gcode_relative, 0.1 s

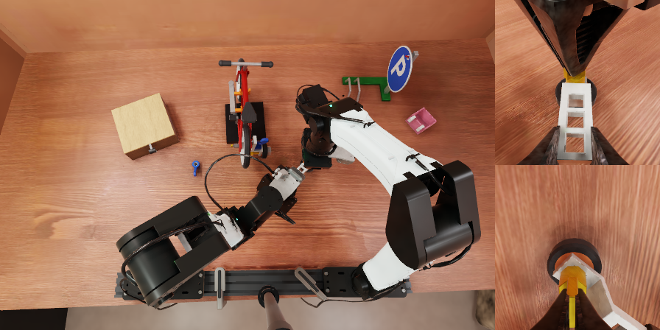R 314 -136 65, 1 1 -100, -100 6 0, 6. L 263 -88 59, 65 -65 -41, -71 -71 0, 22. Camera 60 23 786, 32 2 -95, -1 -100 -2

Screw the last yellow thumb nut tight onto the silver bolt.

T1 G91 G1 X0.0 Y0.0 Z0.3 A0.0 B0.0 C0.0 S4.0
T2 G91 G1 X0.0 Y0.0 Z0.0 A0.0 B0.0 C0.0 S16.5
